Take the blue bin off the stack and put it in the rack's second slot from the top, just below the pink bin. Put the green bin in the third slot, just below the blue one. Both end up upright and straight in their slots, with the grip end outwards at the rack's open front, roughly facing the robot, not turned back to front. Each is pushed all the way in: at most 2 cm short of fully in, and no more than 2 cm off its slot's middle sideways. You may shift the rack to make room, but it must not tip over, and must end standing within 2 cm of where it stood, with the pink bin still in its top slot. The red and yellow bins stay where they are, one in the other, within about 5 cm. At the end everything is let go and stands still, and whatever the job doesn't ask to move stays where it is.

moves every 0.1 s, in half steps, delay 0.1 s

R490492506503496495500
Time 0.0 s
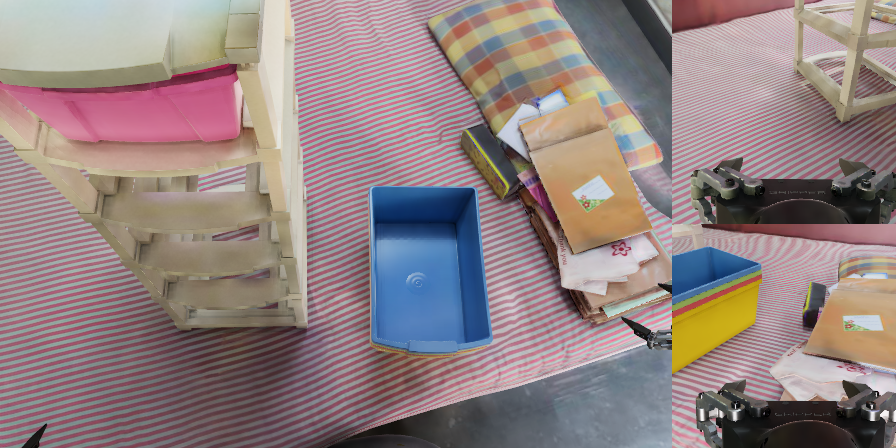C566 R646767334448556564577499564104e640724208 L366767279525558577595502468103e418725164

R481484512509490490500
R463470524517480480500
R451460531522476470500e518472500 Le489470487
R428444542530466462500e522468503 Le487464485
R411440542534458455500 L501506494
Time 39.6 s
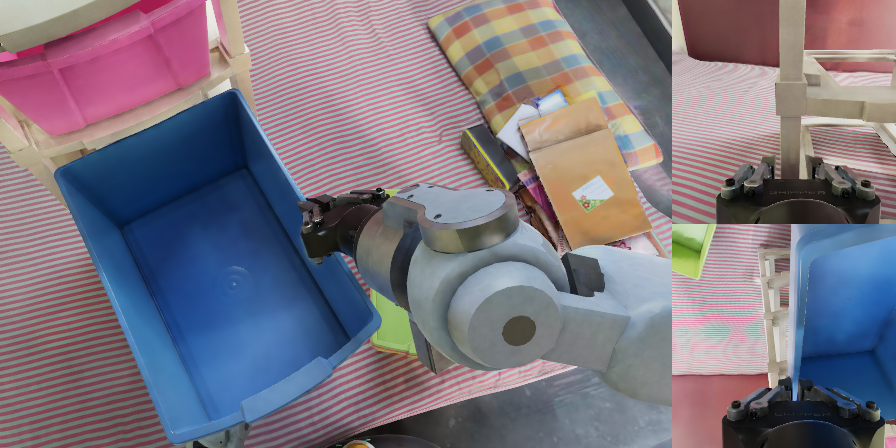C566 R494642322457572554415487449008e613609271 L417780335450535579585501553033e443756186

R495496513
R493496513
R493496513
R493498513
R493498513
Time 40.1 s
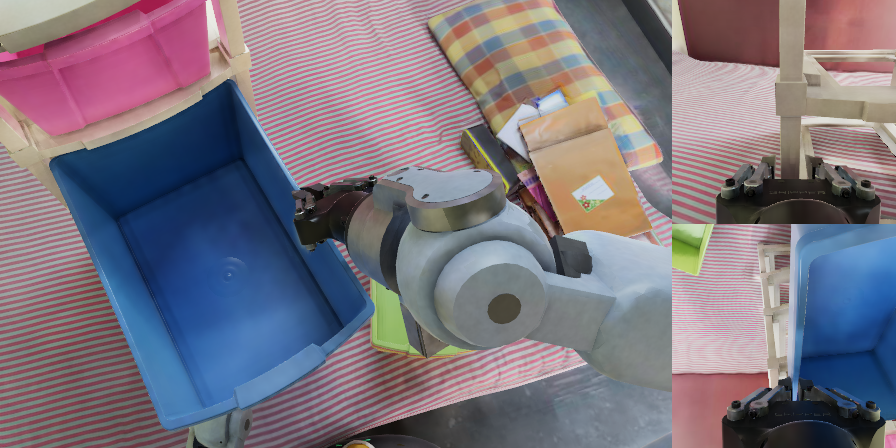C566 R492642325457572554415487449008e612609272 L417780335450535579585501553033e443756186

R493500513
R493498513
R493498513
R493498513
R493500513
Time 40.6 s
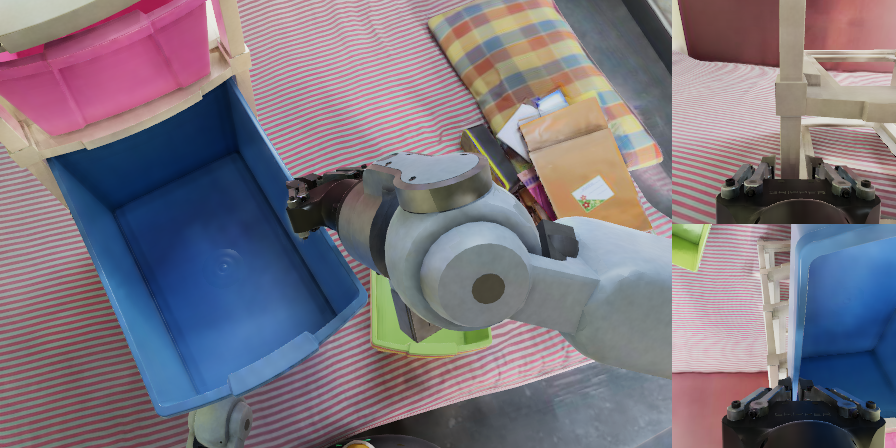C566 R490642328457572554415487449008e610608274 L417780335450535579585501553033e443756186

R493500513
R493498511
R496498507
R499498504
hold
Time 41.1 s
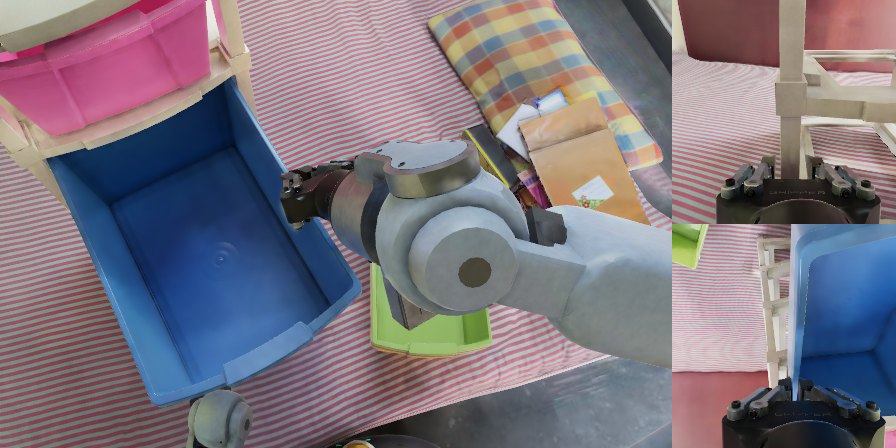C566 R489642330457572554415487449008e608608275 L417780335450535579585501553033e443756186

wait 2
R496498509
R492500517498500501492
R481502534
R472502549
R465502557
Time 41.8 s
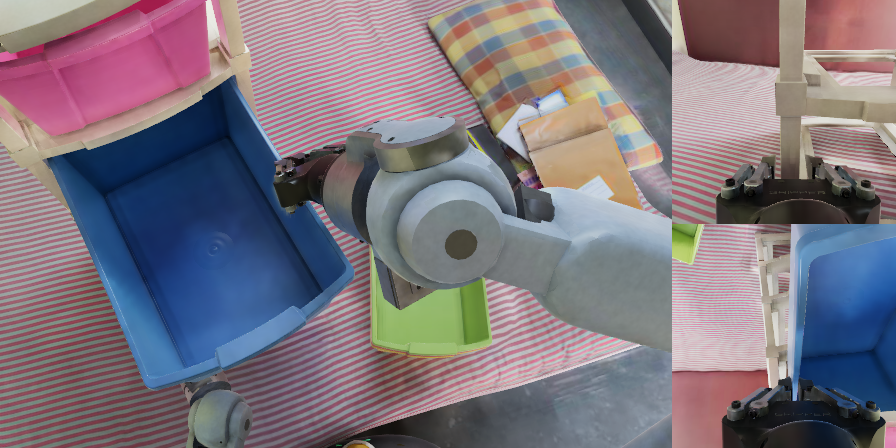C566 R486642335456572554415486449008e605608278 L417780335450535579585501553033e443756186

R464500561e457510547
R464498563e457512549
R462500561
R462498554
R466498553
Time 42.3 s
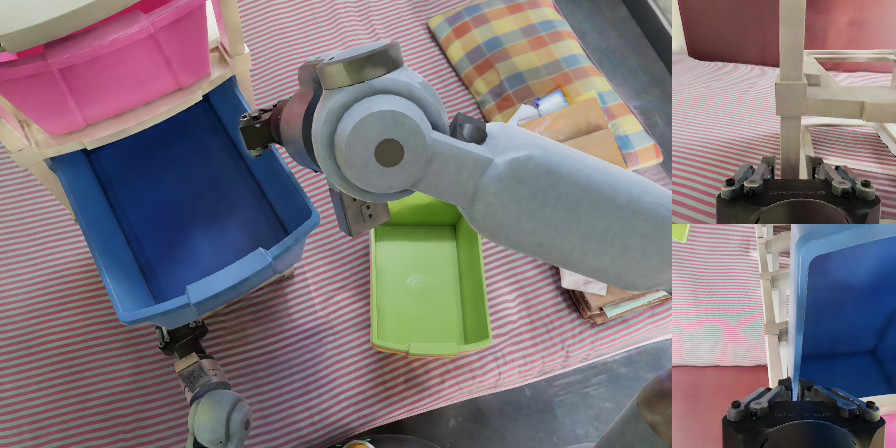C566 R477642350456572554415487449008e595610287 L417780335450535579585501553033e443756186

R477498542
R485498527
R493498511500500500517e492510517
R498500501500498500517e497508512
R499500498500498500514
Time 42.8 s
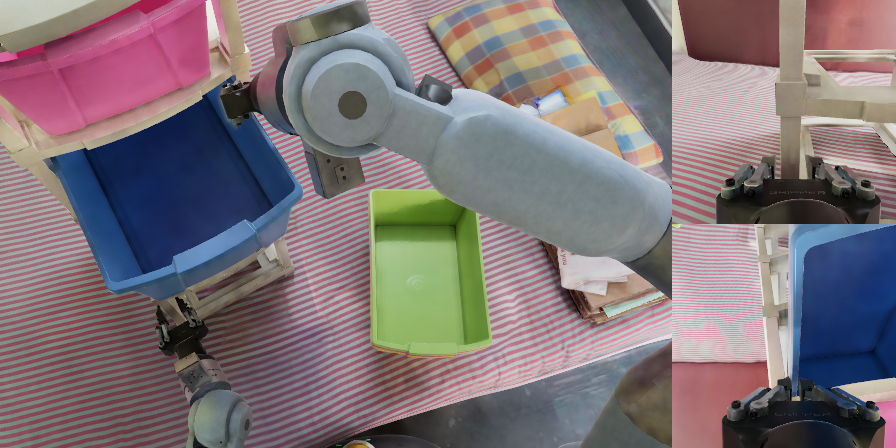C566 R472642358456572554415486449020e589611292 L417780335450535579585501553033e443756186

R502502500500500500505
R500502498
hold
hold
R507502489
R514504479502500500500
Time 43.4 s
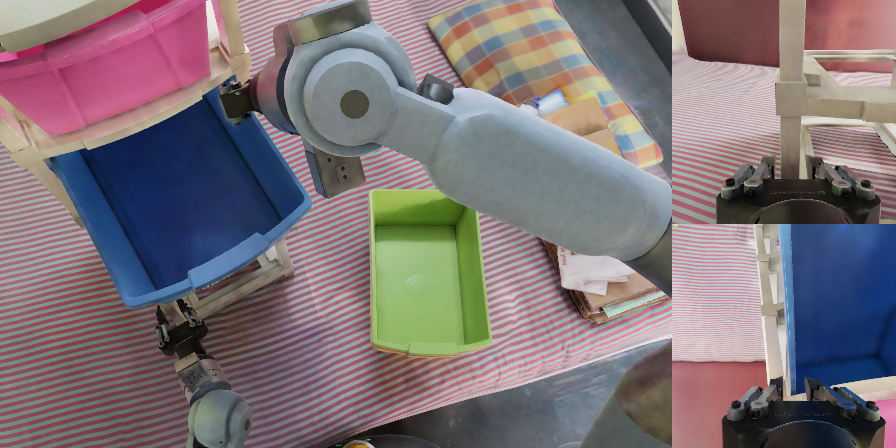C566 R473642357456572553415486449024e590612292 L417780335450535579585501553033e443756186

R527504457506500501500
R533508440508500502500
R525508449506498501500
R525512449506498501500e544510488
R533514442506500501500e551512486
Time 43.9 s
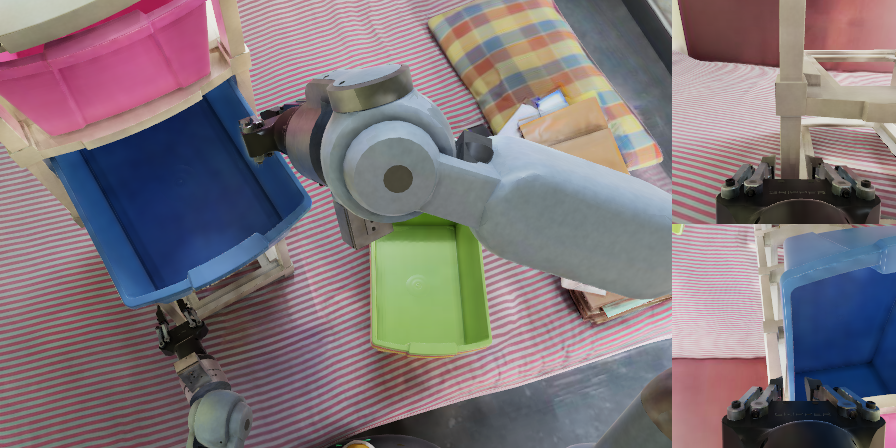C566 R479643348454568557415486449024e599612288 L417780335450535579585501553033e443756186

R531512440508498502500
R525512449506498501500
R523512458504498501500
R519508466504500501500
R517506473
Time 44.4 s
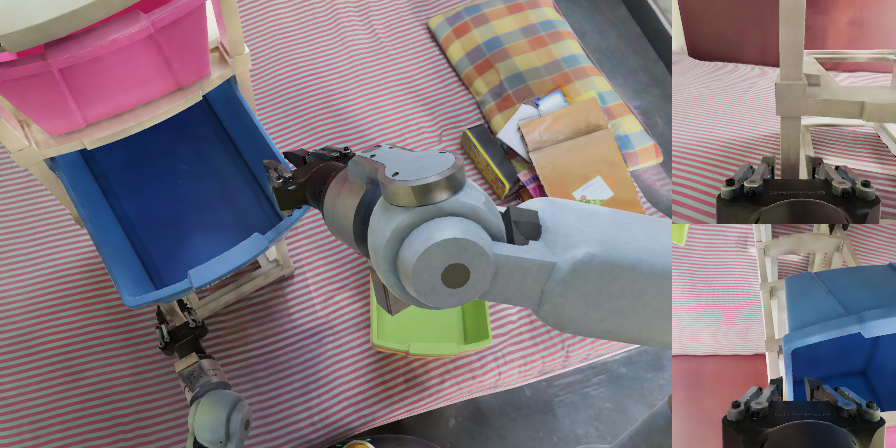C566 R486645336452564560416486448024e610614284 L417780335450535579585501553033e443756186

R512506476504500499500
R511504482
R505502489
R506502491
R507502487501500502500
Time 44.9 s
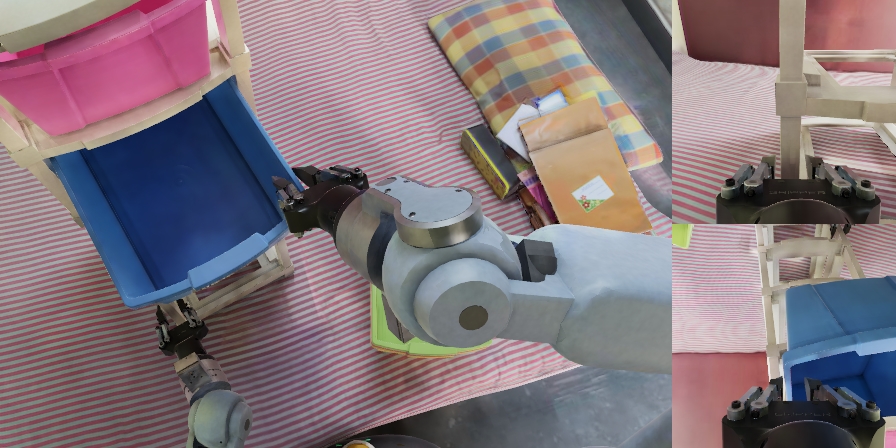C566 R488646332452563561416487448024e613615282 L417780335450535579585501553033e443756186

R508502485
R508504485
R507502489
R503500495502500500475
R500500498502500500475
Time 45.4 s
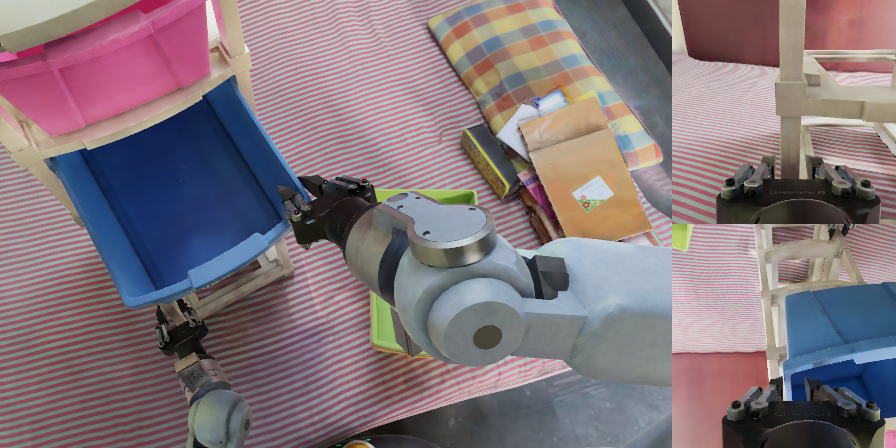C566 R490647330452562562416486448019e615615281 L417780335450535579585501553033e443756186

R500502498500498498485
R501500496500498498492
R500500498500500500492
R500502498500500500492
hold
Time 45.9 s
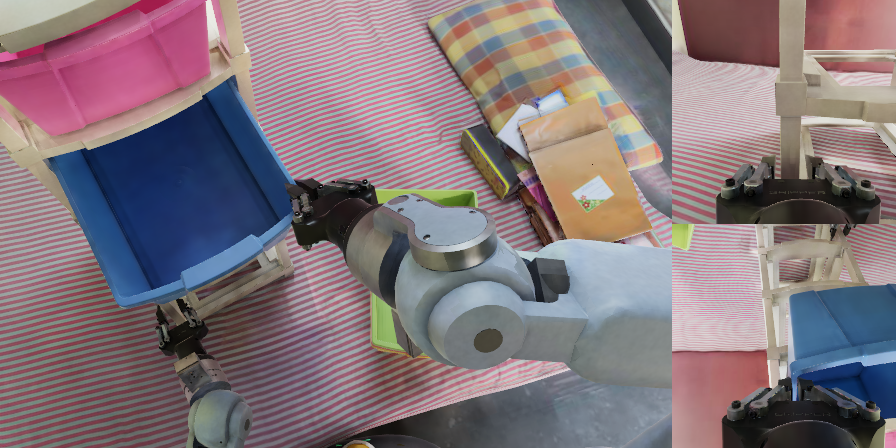C566 R490647330452562562416487447008e614615281 L417780335450535579585501553033e443756186

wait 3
R497496503496500499492
R494494509495500497492
R486486525491500494492
R478480538487502493492
R472478553487502495492
R469478560489502495492
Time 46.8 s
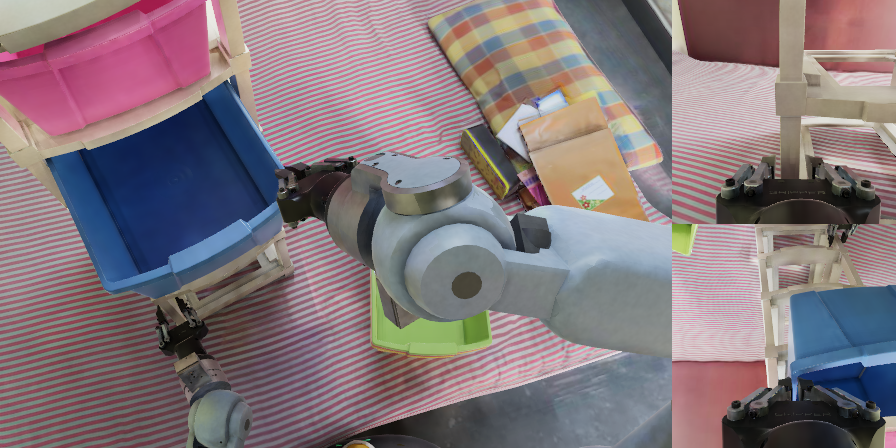C566 R486644334454568557416487448008e608613283 L417780335450535579585501553033e443756186

R468486564494502499492
R465494566
R466500564
R464500561500500502492
R470500556
